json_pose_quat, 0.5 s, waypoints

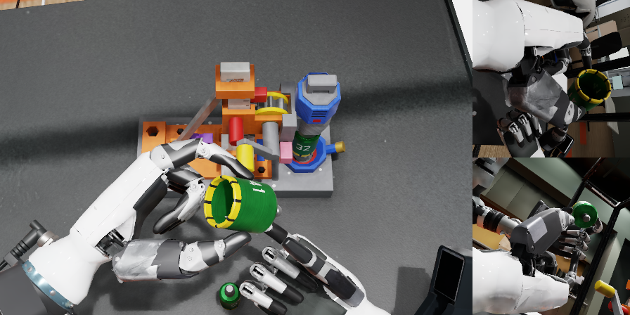R 258 -17 204, 30 45 85, 71 49 -51, 48, tips 11 73 185, 0 137 184, -11 82 116, -28 85 117, -46 87 119. L 265 8 262, -20 -97 10, -97 18 -19, 40, tips 6 -73 186, -4 -132 181, -16 -83 118, -33 -83 117, -51 -87 118. Camera 94 36 769, 39 -5 -92, -14 -99 0
{"right": {"position": [0.258, -0.017, 0.204], "rotation": [0.863, -0.276, 0.036, -0.422], "gripper": 0.048, "thumb": [0.011, 0.073, 0.185], "index": [0.000, 0.137, 0.184], "middle": [-0.011, 0.082, 0.116], "ring": [-0.028, 0.085, 0.117], "little": [-0.046, 0.087, 0.119]}, "left": {"position": [0.265, 0.008, 0.262], "rotation": [0.529, 0.373, -0.557, 0.520], "gripper": 0.040, "thumb": [0.006, -0.073, 0.186], "index": [-0.004, -0.132, 0.181], "middle": [-0.016, -0.083, 0.118], "ring": [-0.033, -0.083, 0.117], "little": [-0.051, -0.087, 0.118]}}

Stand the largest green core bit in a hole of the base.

{"right": {"position": [0.259, -0.023, 0.197], "rotation": [0.858, -0.283, 0.036, -0.427], "gripper": 0.055, "thumb": [0.011, 0.074, 0.185]}, "left": {"position": [0.267, 0.046, 0.316], "rotation": [0.585, 0.419, -0.519, 0.462], "gripper": 0.000}}
